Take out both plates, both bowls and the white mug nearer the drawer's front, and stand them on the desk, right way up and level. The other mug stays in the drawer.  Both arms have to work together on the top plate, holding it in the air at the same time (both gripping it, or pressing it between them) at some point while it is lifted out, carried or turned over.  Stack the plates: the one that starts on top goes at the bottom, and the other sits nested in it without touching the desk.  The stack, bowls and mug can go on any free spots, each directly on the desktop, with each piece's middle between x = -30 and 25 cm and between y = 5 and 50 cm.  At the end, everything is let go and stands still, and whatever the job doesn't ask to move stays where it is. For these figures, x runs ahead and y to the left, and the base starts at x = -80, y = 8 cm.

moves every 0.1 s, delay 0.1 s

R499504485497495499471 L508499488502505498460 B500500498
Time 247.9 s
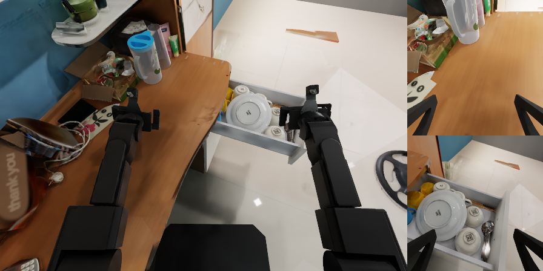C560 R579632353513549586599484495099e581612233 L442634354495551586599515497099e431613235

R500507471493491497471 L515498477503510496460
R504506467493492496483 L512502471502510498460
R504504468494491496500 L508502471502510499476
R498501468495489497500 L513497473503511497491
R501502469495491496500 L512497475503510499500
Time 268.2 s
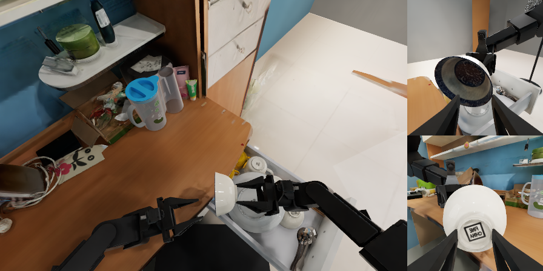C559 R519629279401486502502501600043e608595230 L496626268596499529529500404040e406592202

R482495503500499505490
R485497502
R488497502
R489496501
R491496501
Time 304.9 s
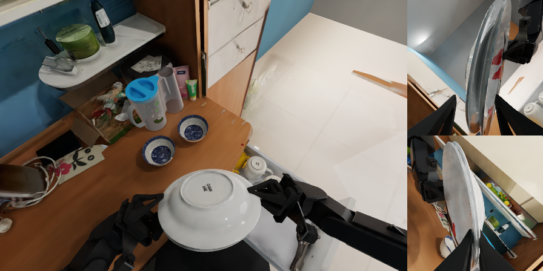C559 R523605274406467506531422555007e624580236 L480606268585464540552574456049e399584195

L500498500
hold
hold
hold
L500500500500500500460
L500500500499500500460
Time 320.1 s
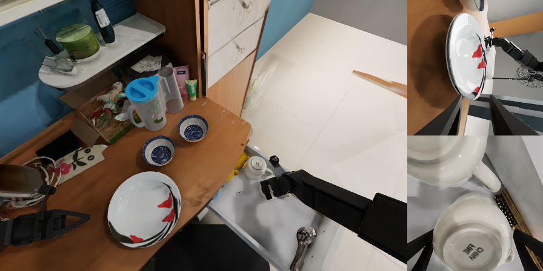C559 R568687298493599514595502530092e611588249 L418637264590537525540409490035e373556220

R497500503501499502460 L529489501503502498500
R500500501500500500460 L532488499503503498500
R501500500500500500460 L534490502504502499500
R501500501500500500460 L530488500503502497500
R501498500 L530489500503502498500
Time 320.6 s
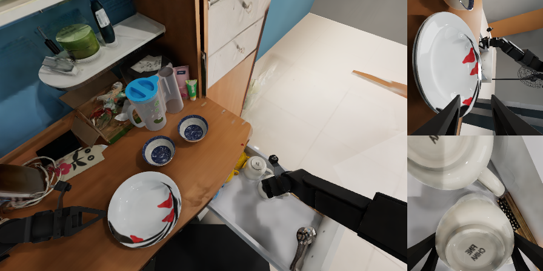C559 R567687299491598515595504531080e611588249 L432634266590535525539409485038e373556218

R502495499 L535491500503502499500
R501494499 L533488500503502496500
R501487497 L535488501504502496500
R499480495 L537492501504502498500
R500481495 L532489500504502497500
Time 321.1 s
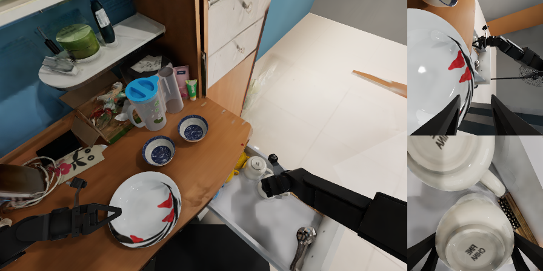C559 R565683299490598515595505531080e612587249 L445631267591535525540410480038e374558217

R506477490 L534489501505502497500
R507471486 L536491503507502498500
R504475490 L532490502505502496500
R500472495 L528491504506502496500
R500465495 L527494505509503498500
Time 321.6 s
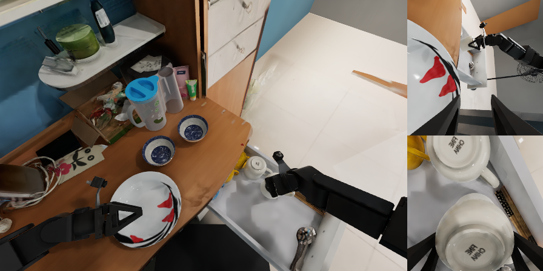C559 R566674296490598514595505530080e618583246 L457629267592531524537411473038e377563215

R502463495 L530493508509502497500
R500462496504497502490 L533491512511503496500
R496461495505496504490 L535492511514504497500
R497472494503496503490 L526492512510501497500e516521497
R493480494505494506490 L527491510510502497500
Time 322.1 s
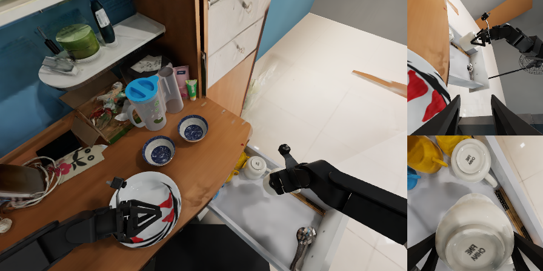C559 R564657296486597518594508532080e624578242 L472629267594525523533416457038e384574213

R489484492508492510490 L531493509513504498500
R488484488509491512490 L538492510514504495500
R488487487509491511490 L536492511515504496500
R488487488509491511490 L527496509514504497500
R486487489509490512490 L521497508514504497500
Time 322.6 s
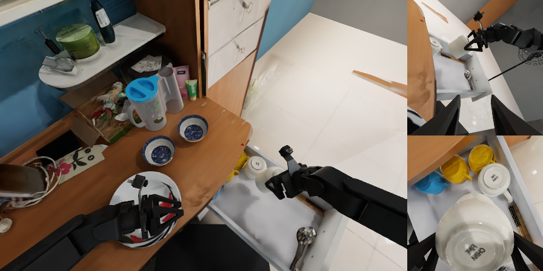C559 R557652294465589529586519547080e628574238 L485627268596518520527426438038e392583213

R488487489509490512490 L514500510514504498500
R489489490509491512490 L509499510513503498500
R492492489508491510490 L505500512513502499500
R494494489508491509490 L505499510514503499500
R494494490509491509490 L506499510514503498500
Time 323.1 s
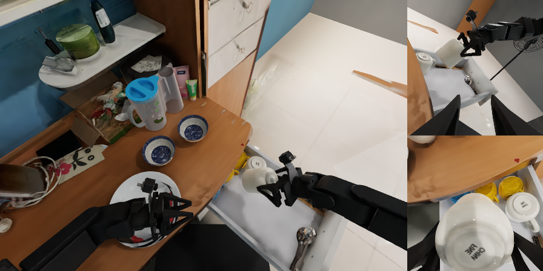C559 R546645292437570535569529566080e630572235 L491627268598511514518443420038e397588214

R493496489508491510490 L506498511514503498500
R491497487508491510490 L506498511513503498500
R491497488509491510490 L505497510513503498500
R488495488508491511490 L505498510514503498500
R486495489508491510490 L506497510514504498500
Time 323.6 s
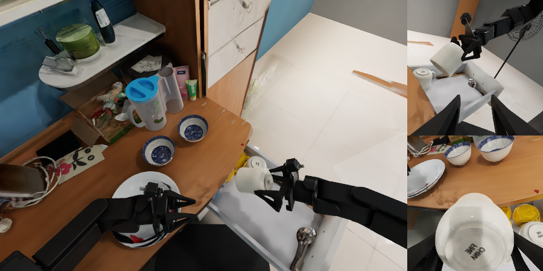C559 R540640289419547535551528581080e630572235 L493627268600505508509463408038e401592216

R481493491509490512490 L507497511513504498500
R481491493509490513490 L507496511514503498500
R483492495510491512490 L507496508514504497500e507505509
R483492494510491511490 L508495506514505497500
R482492493509490511490 L510492508514504497500
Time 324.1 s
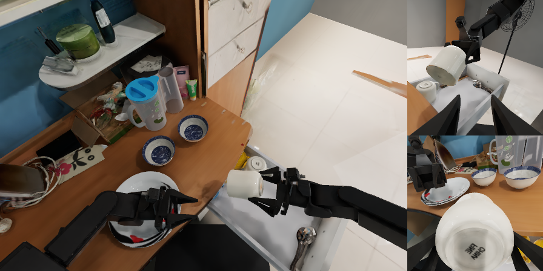C559 R531635285405519525529520594080e625577239 L494629269600501500500487401038e403594220

R481490494509490513490 L510493506515505498500
R482491495510491513490 L508493504509504498500
R482492493510491512490 L505494504503502499500
R481492492508490511490 L502494505
R480492493508490511490 L502494505
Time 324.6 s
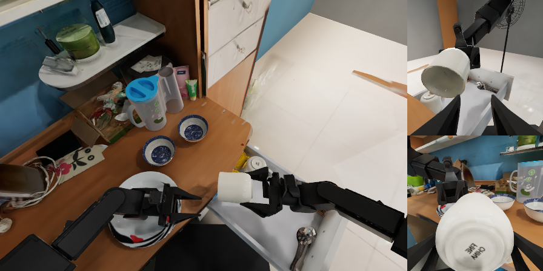C559 R523630282401495511511509599080e619583243 L496628270600500496496498400038e404594223

R478493496507493508490 L502495505
R478496496504496505490 L502495504
R482497495503497504490 L502496503
R485498496 L501497501
R487499498 L501498501
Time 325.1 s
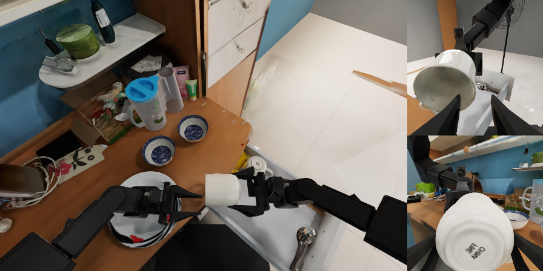C559 R513628280402483502502501600080e612588248 L497627270600500496496500400038e404594223

R489499498
R490498498
R491498498
R491498498
R490498498
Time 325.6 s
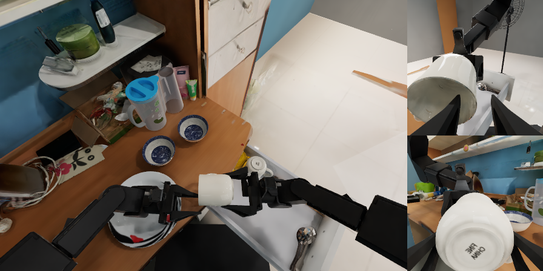C559 R509628280401483502501501600080e609589248 L497627271600500496496500400038e404594224

R492498498
R495498498
R497498498
R498498498
R498498498
R498498498
R498498498
R498498498
R498497498
R499497498
R499497499
R499497499
R499497499
R499498499
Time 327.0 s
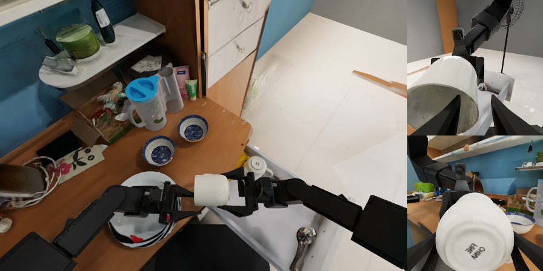C559 R507628280401483501501501600080e608590248 L497627271600500496496500400038e404594224

hold
hold
hold
L500499500500500500461
L500499500500500500461
L500499500500500500476
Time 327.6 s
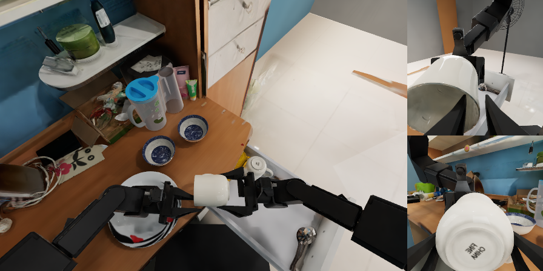C559 R507628280401483501501500600080e608590248 L497627271600499496496500400015e404594224

L500500500500500500494
L500500500501500500494
L500500500501500500494
R502500500500500500520
R503500500500500500520
R510502500500500499518
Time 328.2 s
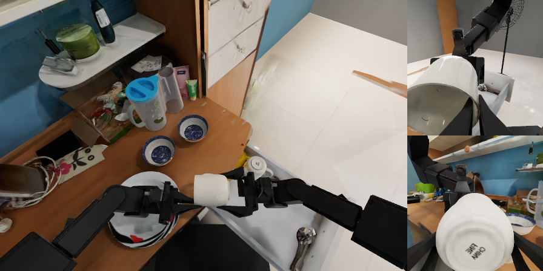C559 R507627280402482501501500600089e608590248 L497627271600499496496500400006e404594224

R518507501
R529511501 L500499502500500502495
R539515502499501496500 L500500503500500504495
R547519503499501495500 L500496507502501507495
R548521504499502494500 L501495511503501509495
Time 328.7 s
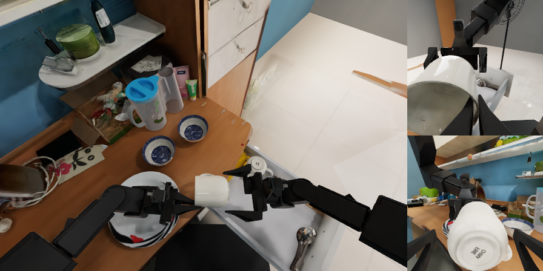C559 R515625279403476498499498600098e612587248 L497629270599509494494499400006e404594224

R539519505498502494500 L501492512503501506495
R540519503498502494500 L501492512503501507495
R543518503499502495500 L502494512503501510495
R546520502498502494500 L503493512504501509495
R533518502498502493500 L503492515504502511495
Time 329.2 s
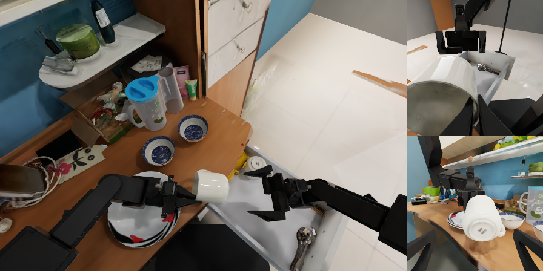C559 R529628280403476499499498600098e617583247 L497630274596527492492501400006e405595226

R518514502498501494500 L503494516504502514495
R511510501499501496500 L503494519505502515495
R510510501499501495500 L504493518505503516495e501497526
R510510500499501495500 L504495517505503516495e499495530
R510509501499501496500 L502496514504505517495
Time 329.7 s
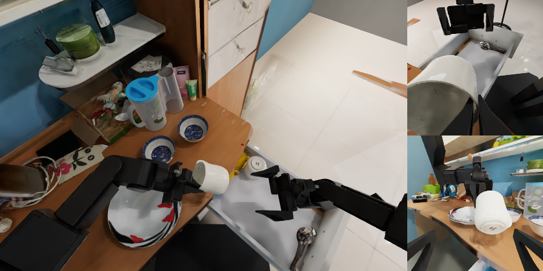C559 R533630280402478499499499600098e619582247 L498630281583555491487503401006e407595235

R510508500499501497500 L498500512503504518495
R507506500 L499501513504504518495
R503503499 L500502512504504517495
R501501499 L502502512504504516495
L503502512503503516495
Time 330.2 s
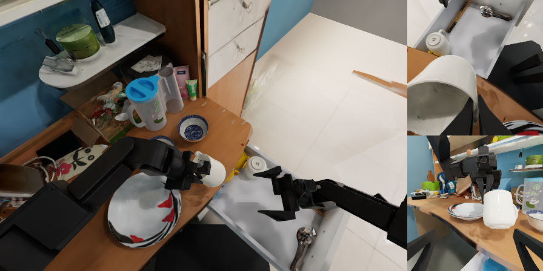C559 R535632280402481500500500600098e619581247 L496633289555583491480503402006e410593251

L503503512502503517495
L502506512502503517495
L501508513502503518495
L500508512502503518495e513486536
L501507513502503518495e513482540
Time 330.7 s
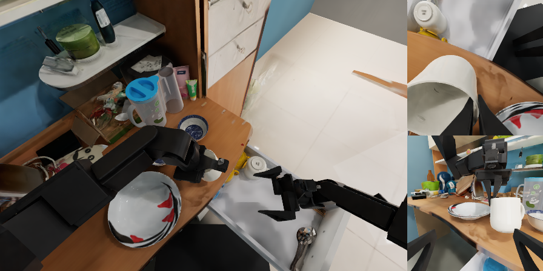C559 R535632280402482500500500600098e619581247 L497635293528596493475500403006e416591264

L497508514503504518495
L499510512502503515495
L500512506500501511495e512488523
L498512506500500507495e505484523
L494507508501501506495
